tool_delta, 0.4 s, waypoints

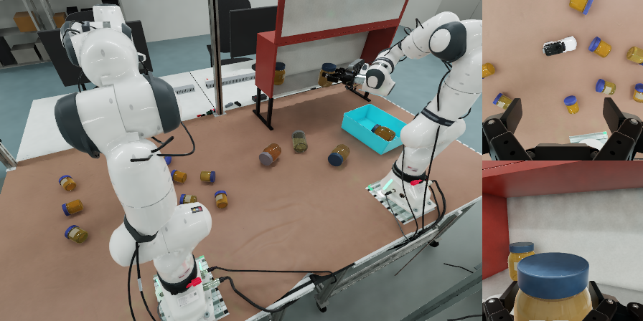R 485 611 1381, -74 3 68, 68 0 74, 87. L -420 532 840, -4 100 -7, 98 6 20, 88. Camera 950, 0 69 73, 100 -1 0

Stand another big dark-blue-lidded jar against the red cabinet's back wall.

R498500558500500500460
